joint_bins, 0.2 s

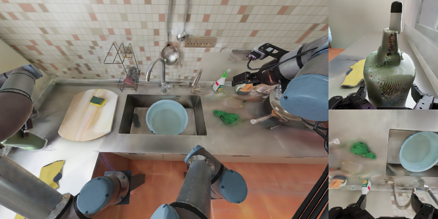R joints 44 -126 111 -94 -70 -41, 376 -347 615, 47 2 -88, 1 100 2, 88. L joints 128 -45 61 -49 -59 19, 265 824 351, -88 -4 -47, -4 100 0, 87. Camera 67 2 966, 49 -2 -87, -4 -100 0

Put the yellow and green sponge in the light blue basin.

128 128 128 128 128 128 255 127 131 120 134 127 127 255
